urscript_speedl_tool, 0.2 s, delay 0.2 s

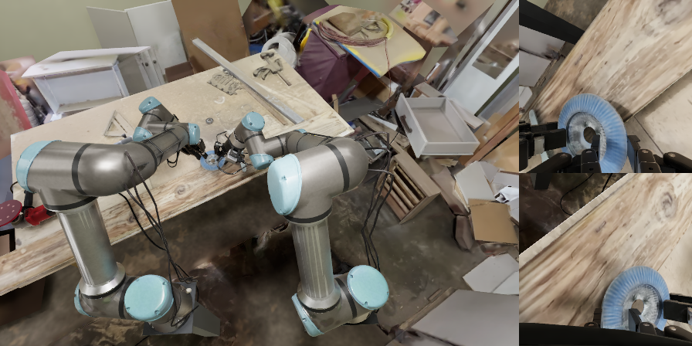R -177 970 703, -48 87 11, -85 -49 19, 32. L -269 967 721, 48 87 -11, -85 49 18, 32. Camera 1034, -1 84 55, 100 2 0

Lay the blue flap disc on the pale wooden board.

speedl(in_tool([0.028, -0.030, 0.051, 0.00, 0.00, 0.00]), a=5) # right
rq_move(162) # right
speedl(in_tool([0.028, 0.028, 0.051, 0.00, 0.00, 0.00]), a=5) # left
rq_move(162) # left
